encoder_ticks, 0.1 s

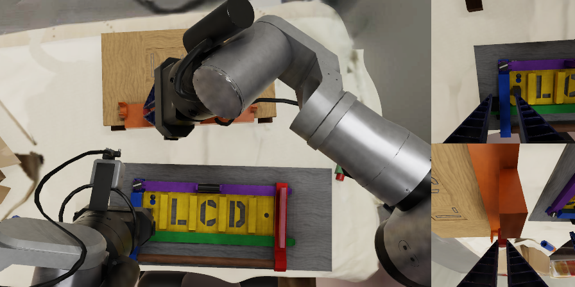R joints -75 -21 64 -58 -91 59 40, 421 100 92, -3 46 -89, -100 -5 1, 14. L joints -69 58 -95 -133 39 70 -13, 252 136 51, 26 -6 -96, -6 -100 4, 38. Camera 304 1 749, 10 -3 -100, 0 -100 3
1196,1807,2771,1388,1013,2715,2505,14,1261,2707,968,533,2497,2849,1904,38

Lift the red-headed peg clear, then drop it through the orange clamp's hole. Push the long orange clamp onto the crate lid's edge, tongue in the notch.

1196,1807,2771,1387,1013,2715,2506,0,1261,2707,968,533,2497,2849,1904,38
